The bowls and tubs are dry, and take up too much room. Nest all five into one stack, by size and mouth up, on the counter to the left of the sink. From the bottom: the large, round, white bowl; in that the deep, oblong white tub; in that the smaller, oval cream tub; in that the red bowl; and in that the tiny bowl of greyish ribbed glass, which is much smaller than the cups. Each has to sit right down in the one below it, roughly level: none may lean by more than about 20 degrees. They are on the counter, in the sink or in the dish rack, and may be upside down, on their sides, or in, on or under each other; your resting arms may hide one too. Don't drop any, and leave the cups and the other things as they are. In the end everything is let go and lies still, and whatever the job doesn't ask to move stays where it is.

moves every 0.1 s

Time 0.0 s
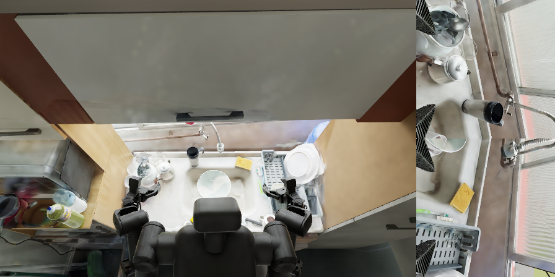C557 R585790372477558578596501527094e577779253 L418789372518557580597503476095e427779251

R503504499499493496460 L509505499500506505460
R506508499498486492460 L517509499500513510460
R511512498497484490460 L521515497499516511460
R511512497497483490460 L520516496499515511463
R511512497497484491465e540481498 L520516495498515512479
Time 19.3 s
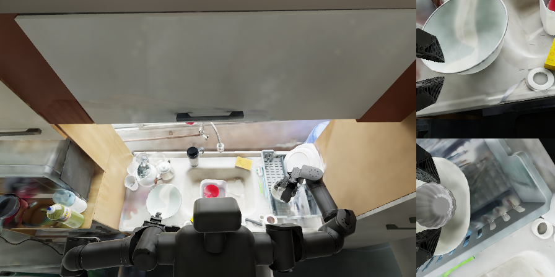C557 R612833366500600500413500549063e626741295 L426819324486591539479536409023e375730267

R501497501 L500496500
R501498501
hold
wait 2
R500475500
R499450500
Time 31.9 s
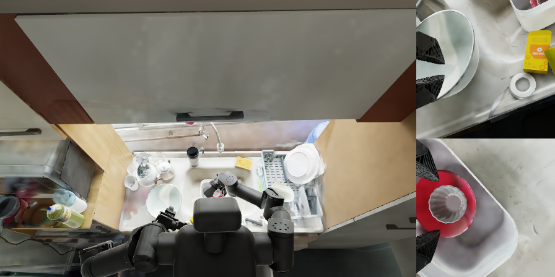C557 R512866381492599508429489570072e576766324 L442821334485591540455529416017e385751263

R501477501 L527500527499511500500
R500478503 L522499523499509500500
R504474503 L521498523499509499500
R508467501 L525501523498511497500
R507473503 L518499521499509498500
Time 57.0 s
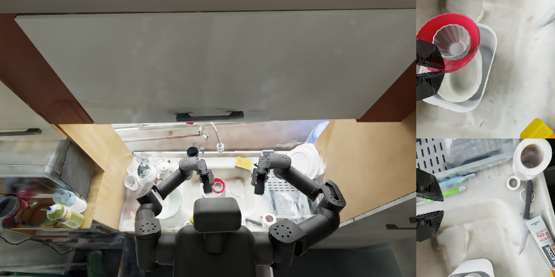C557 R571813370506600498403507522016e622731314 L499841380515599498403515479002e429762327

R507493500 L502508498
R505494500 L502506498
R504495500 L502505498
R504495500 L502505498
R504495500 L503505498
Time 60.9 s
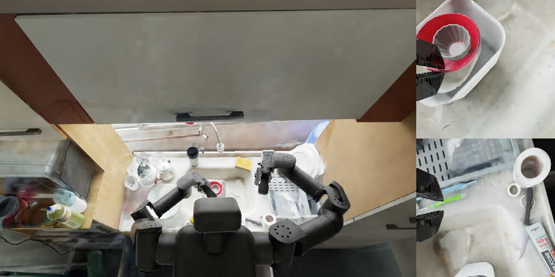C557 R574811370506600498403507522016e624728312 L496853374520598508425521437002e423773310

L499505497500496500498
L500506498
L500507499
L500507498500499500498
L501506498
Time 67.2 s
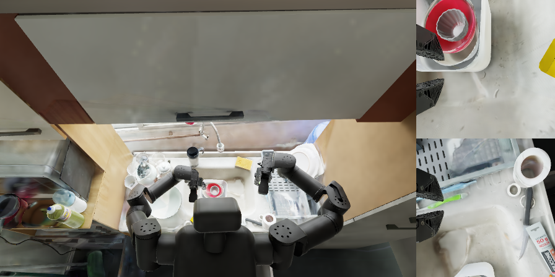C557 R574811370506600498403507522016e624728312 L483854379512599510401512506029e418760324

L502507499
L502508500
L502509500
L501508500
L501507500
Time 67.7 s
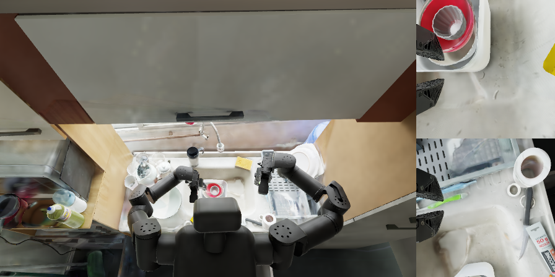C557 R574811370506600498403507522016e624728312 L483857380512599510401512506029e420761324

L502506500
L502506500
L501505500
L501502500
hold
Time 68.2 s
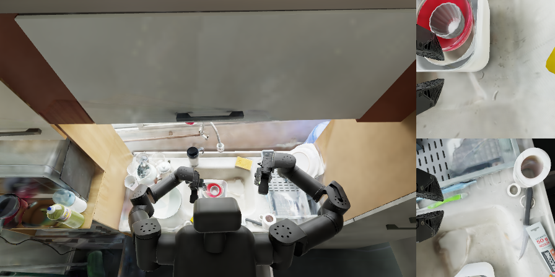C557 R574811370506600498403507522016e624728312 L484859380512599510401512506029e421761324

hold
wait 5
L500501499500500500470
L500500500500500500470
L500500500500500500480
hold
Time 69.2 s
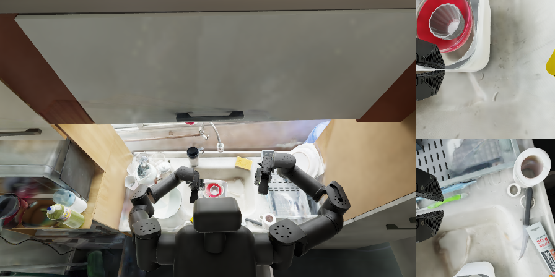C557 R574811370506600498403507522016e624728312 L484859380512599510401512505002e421761324

hold
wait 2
L499483500
L499465500
L502472503
L503488505
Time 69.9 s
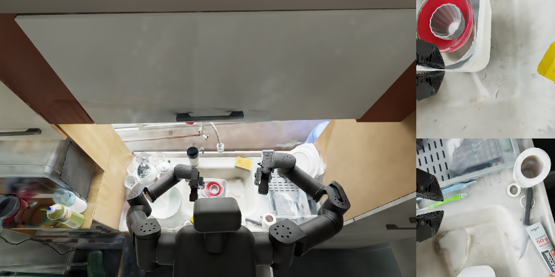C557 R574811370506600498403507522016e624728312 L484851379512599510401511506002e418760324

L501498501
L501499501
L502498501
L501498501
L501499501
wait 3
L492479498
L483459494500499500498
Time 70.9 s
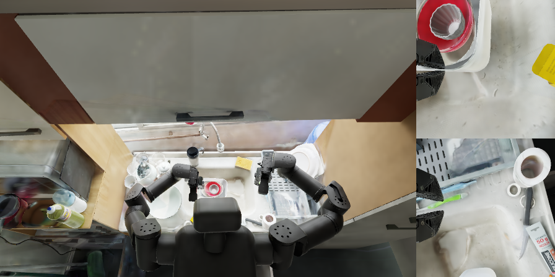C557 R574811370506600498403507522016e624728312 L482845378512599509401512505002e415758323

L479450495501499501498
L480449494
L481449494502499501498
L479450495
L479451492
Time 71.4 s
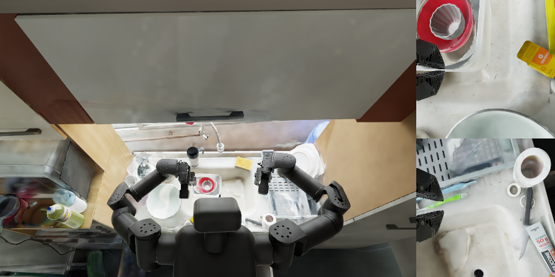C557 R574811370506600498403507522016e624728312 L471820374510599510401510503002e401750319

L476451493501499501498
L471455492
L467459490502499502498
L465470489502499502498
L469479489
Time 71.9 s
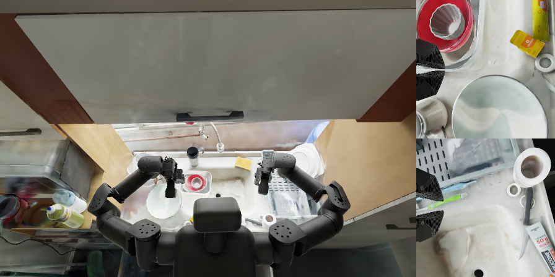C557 R574811370506600498403507522016e624728312 L456800370509599512400509501002e388739312

L470484488500499501498
L468489487
L467493486501499501498
L465495486
L465498485500500502498
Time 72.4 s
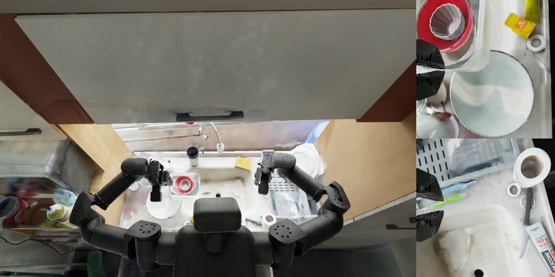C557 R574811370506600498403507522016e624728312 L439795364508599513400508500002e379728300

L465500485
L465501485500499502498
L464501485
L465501484
L464501485
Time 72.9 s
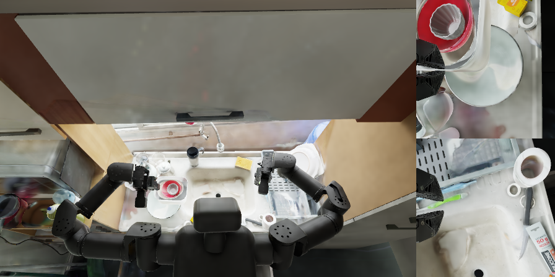C557 R574811370506600498403507522016e624728312 L422795357507599514400507500002e374716288

L464504485499498502498
L464507485
L469508485
L479506490
L491512494
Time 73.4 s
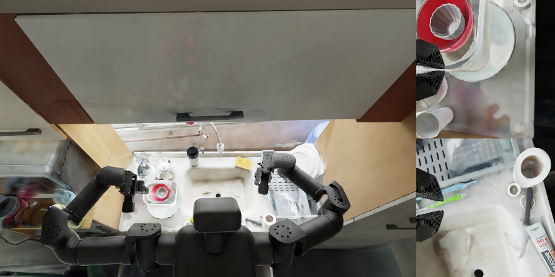C557 R574811370506600498403507522016e624728312 L409797353505599514400505498002e372708281

L497518496
L498518496
L499515497
L499512498
L499510497
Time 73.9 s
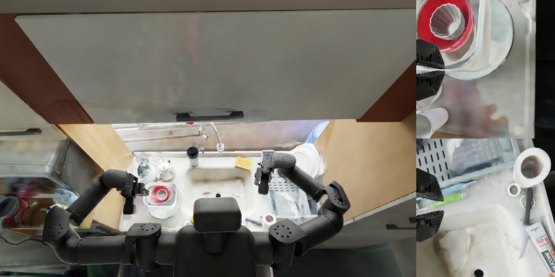C557 R574811370506600498403507522016e624728312 L408804353505599514400505498002e372709281

L499509498
L499508498
L499508498
L499508498
L499507498
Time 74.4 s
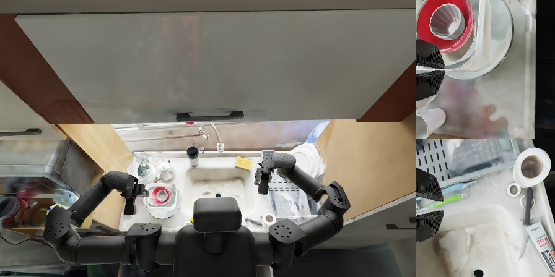C557 R574811370506600498403507522016e624728312 L407807352505599514400505498002e372710281

L499504498
L499502498
L499502499
L499502499
L500501498
L500501499
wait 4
L501502500
L502505500
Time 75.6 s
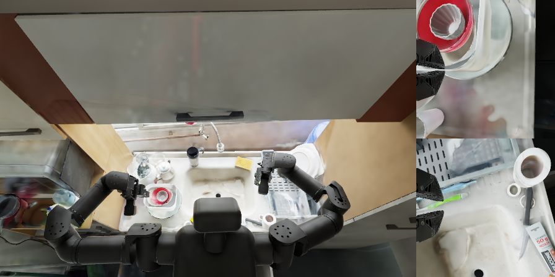C557 R574811370506600498403507522016e624728312 L407809352504599513400505498002e372710282

L502506500
L503506501
L504506501
L503504501
L501504501
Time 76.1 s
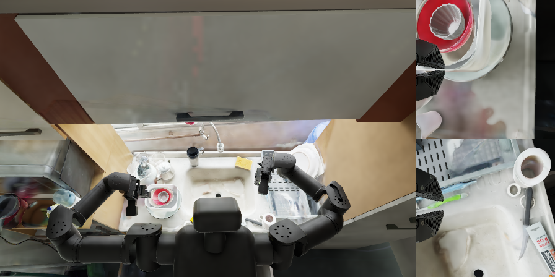C557 R574811370506600498403507522016e624728312 L408811352504599513400505498002e373712283

L501505501
L502506501
L502506501
L502505501
L501505500
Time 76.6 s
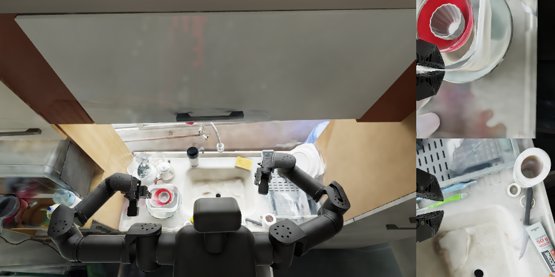C557 R574811370506600498403507522016e624728312 L409814352504599513400505498002e373713283

L501506500
L501507500
L501505501
L500505501
L500505501
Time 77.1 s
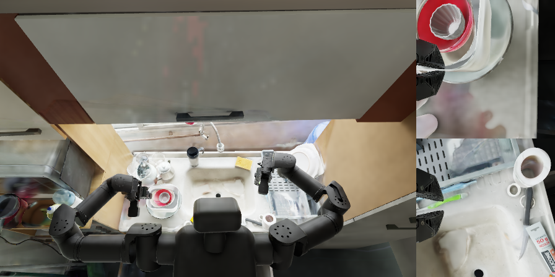C557 R574811370506600498403507522016e624728312 L409817352504599513400505498002e373714284

L500506500
L500506500
L500500500
L500500500
hold
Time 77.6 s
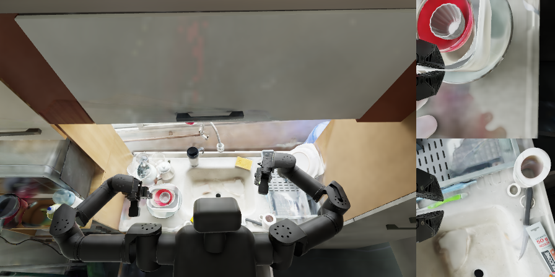C557 R574811370506600498403507522016e624728312 L409818353505599513400505498002e373715284

hold
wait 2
L500501500500500500514
L500501500500500500514
L500500500500500500511
L500500500500500500505
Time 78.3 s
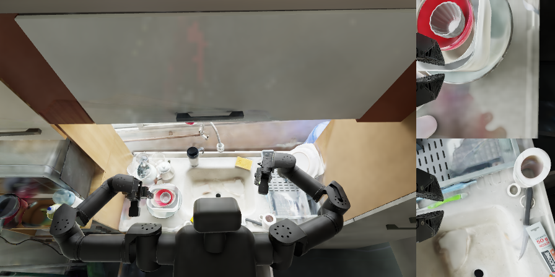C557 R574811370506600498403507522016e624728312 L409818353505599513400505498014e373715284

hold
hold
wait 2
L499489498
L499478497
L497470499
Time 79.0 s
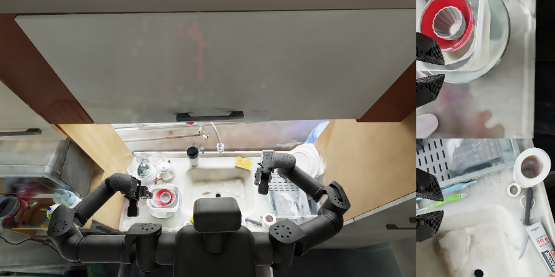C557 R574811370506600498403507522016e624728312 L409813351505599513400505498015e373712283

L498468499
L498461500
L498454501
L498470503
L499490504
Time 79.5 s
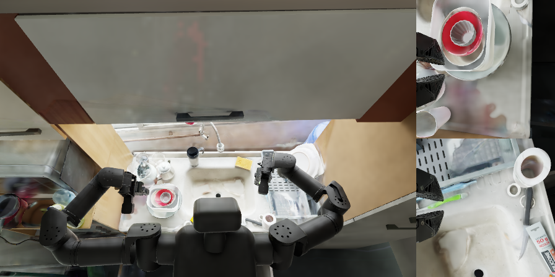C557 R574811370506600498403507522016e624728312 L408797351505599513400505498015e372707279

hold
hold
hold
hold
hold
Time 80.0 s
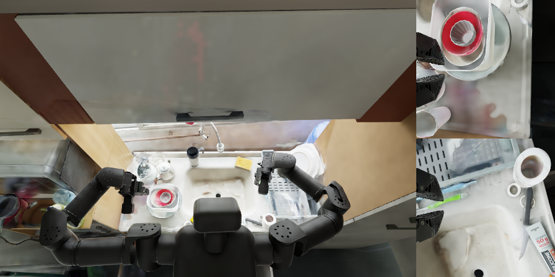C557 R574811370506600498403507522016e624728312 L409797351505599513400505498015e372707279

hold
hold
hold
hold
hold
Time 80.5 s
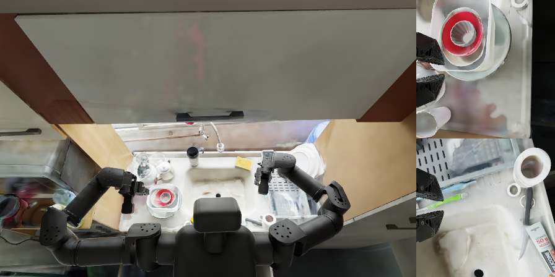C557 R574811370506600498403507522016e624728312 L409796351505599513400505498015e372707279

hold
hold
hold
hold
hold
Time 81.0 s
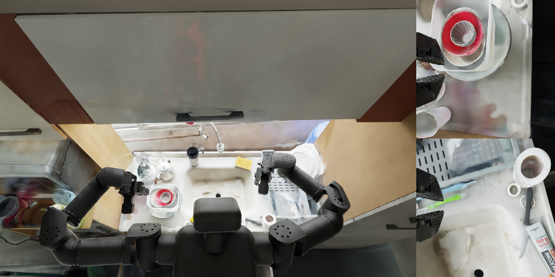C557 R574811370506600498403507522016e624728312 L409796351505599513400505498015e372707279

done
